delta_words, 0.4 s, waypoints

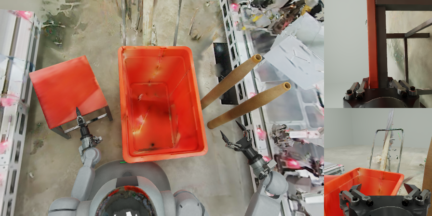R 462 845 190, -51 17 84, 86 0 52, 96. L -312 1192 336, -39 5 92, 2 100 -5, 35. Camera 1533, 16 94 29, 99 -17 0

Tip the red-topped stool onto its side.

R right 0 tipaway 0 open 1 L right 23 up 7 near 56 tipaway 0 close 35
